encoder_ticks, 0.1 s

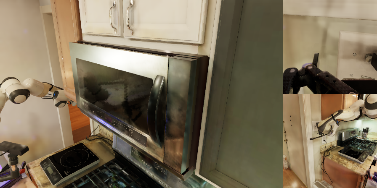R joints 135 -33 -131 -113 21 212 48, 793 -100 358, 94 -8 -34, 34 -1 94, 88. Camera -126 -1543 1008, 70 62 -35, 67 -74 0
3587,1676,556,759,2289,4463,2592,88

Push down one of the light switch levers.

3532,1718,575,762,2291,4385,2610,88
